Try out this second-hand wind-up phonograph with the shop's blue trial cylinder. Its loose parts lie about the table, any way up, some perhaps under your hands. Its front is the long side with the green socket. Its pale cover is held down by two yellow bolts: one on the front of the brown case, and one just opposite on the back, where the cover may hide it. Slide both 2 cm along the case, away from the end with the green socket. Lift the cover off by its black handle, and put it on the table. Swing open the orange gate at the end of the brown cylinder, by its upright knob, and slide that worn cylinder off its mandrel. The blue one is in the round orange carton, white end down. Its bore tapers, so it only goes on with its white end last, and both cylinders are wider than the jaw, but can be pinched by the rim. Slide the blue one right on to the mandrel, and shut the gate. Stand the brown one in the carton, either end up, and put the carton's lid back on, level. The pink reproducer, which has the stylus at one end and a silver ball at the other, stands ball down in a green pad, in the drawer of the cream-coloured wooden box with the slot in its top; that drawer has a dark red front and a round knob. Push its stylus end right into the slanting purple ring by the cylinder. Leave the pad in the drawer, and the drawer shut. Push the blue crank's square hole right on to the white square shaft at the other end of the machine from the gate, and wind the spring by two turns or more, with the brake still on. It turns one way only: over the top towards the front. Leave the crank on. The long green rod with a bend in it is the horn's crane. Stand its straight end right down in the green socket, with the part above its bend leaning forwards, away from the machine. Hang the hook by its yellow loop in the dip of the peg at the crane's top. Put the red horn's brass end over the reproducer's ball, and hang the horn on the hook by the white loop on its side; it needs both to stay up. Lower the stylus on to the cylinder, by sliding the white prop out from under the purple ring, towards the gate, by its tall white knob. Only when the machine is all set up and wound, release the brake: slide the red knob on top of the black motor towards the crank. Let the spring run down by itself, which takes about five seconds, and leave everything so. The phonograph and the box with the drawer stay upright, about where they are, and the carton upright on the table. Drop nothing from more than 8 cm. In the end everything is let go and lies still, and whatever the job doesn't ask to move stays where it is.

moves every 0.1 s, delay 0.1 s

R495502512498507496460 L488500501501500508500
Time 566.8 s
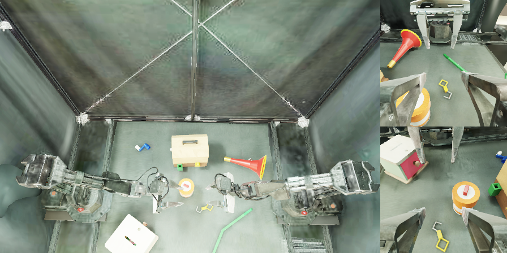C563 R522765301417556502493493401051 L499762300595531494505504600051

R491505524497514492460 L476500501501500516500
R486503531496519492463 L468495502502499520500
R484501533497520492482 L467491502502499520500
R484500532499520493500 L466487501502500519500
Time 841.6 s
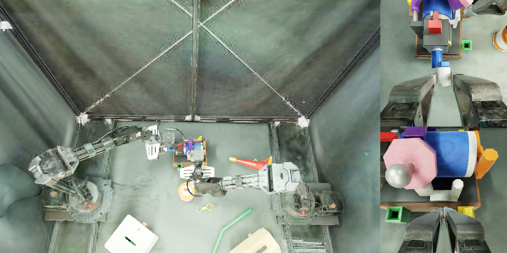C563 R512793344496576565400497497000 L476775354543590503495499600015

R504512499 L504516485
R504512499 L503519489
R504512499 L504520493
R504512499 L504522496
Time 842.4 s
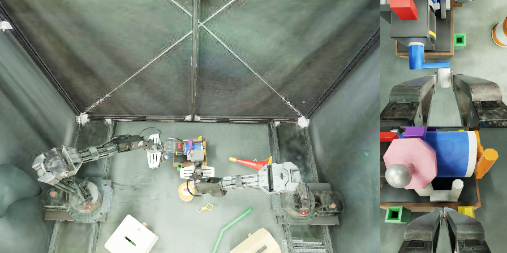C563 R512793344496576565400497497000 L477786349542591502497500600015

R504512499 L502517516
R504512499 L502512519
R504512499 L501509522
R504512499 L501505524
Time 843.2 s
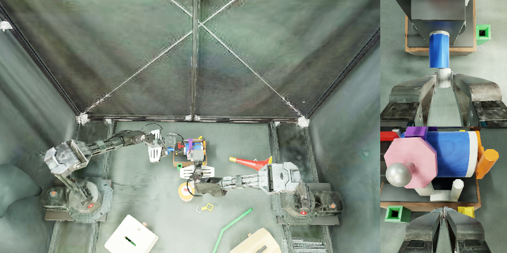C563 R512793345496575566400498497000 L476793358541591500498501600014

R504512499498500497500 L503486524
R504511498498500498500 L505481521502498498500
R504512498 L504479519502499498500
R504512498 L505476514
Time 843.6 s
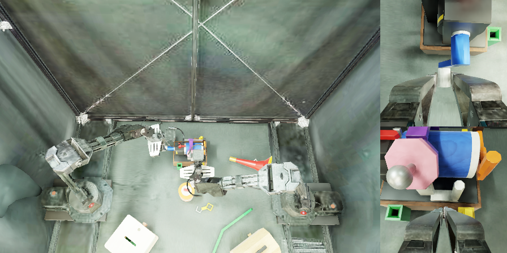C563 R512793345496575565400497496000 L476790365541591501496501600015

R504512498499501497500 L505476507
R504511499499501497500 L505474502
R504511498499501497500 L506473499
R504512498499500497500 L506474495
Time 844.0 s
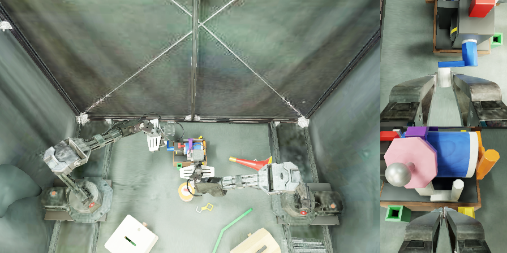C563 R512793345495575566400497496000 L475784368541591502495500600015

R504512498498501497500 L506476491
R504512498498501497500 L506479488
R505512498499501497500 L506481485
R504511498 L506484483
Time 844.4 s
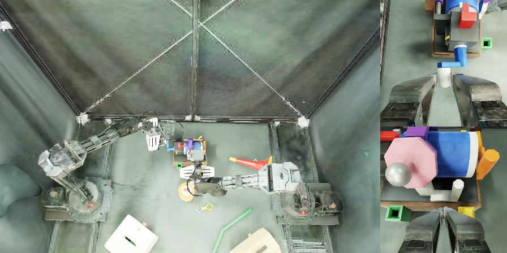C563 R512793345496575566400497496000 L476778365542591502495500600015

R504512499498501497500 L506487481
R504512499498501498500 L505492479
R505512498498501497500 L504495479
R505512498498501497500 L504499479
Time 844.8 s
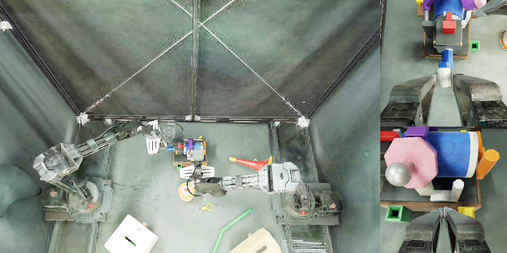C563 R512793345496575566400497496000 L476775360542591502495500600015

R505512498498501497500 L503502479
R504512498 L503506480
R504511498 L504508481
R505512498498501497500 L504511483
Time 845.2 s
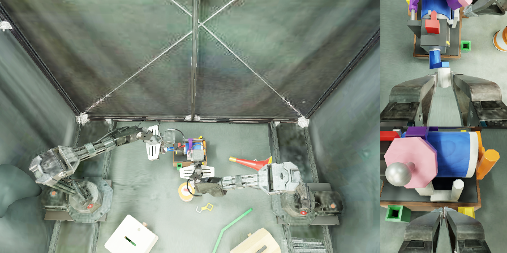C563 R512793345496575566400497496000 L477776354542591503495499600015

R505512498499501497500 L504514484
R504512498 L503517488
R504512498498500498500 L504518491
R504512498498500497500 L503520494
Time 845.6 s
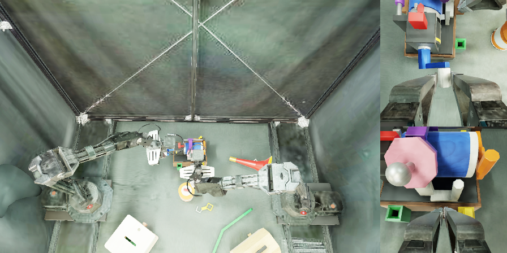C563 R512793345496575566400497496000 L477780351543590503495499600015

R504511498498501497500 L503523497
R504511498 L503517499
R505512498498501497500 L503515502
R504512498498501498500 L503514504
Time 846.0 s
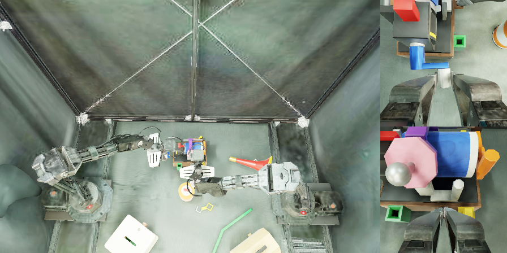C563 R512793345496575566400497496000 L477785350543590502496499600015

R504512498 L503514505
R505512498498501497500 L502510505
R505512498498501497500 L502508506
R505512498498501497500 L502508508
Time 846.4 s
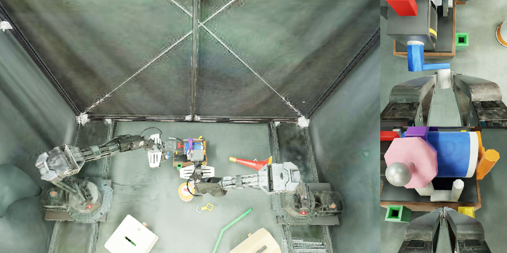C563 R512793345496575566400497496000 L477788350542591502497499600014

R504512498498501498500 L502508510
R504512499498501498500 L501508511
R505512498498501497500 L501506510
R505512498498501497500 L501504509
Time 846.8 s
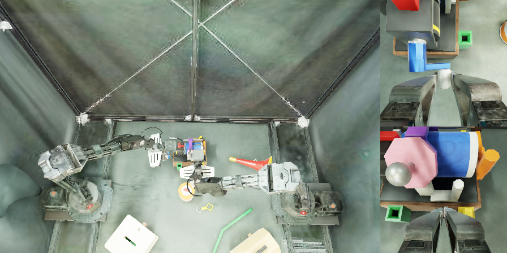C563 R512793345496575566400497496000 L477790352542591501497500600014

R505512498498501497500 L502502507
R504512498498501498500 L502501507
R504512498 L502501507
R505512498498501497500 L501501506
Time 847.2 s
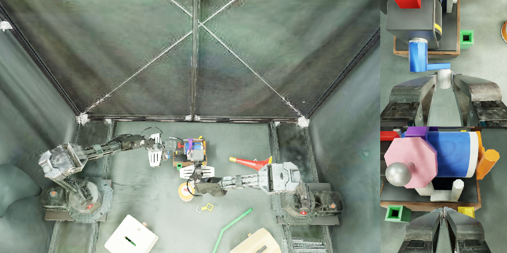C563 R512793345496575566400497496000 L477791352542591501497500600014

R505512498498501497500 L501501506
R505512498498501497500 L501499505
R505512498498501497500 L501499504
R504512498498501498500 L502498503
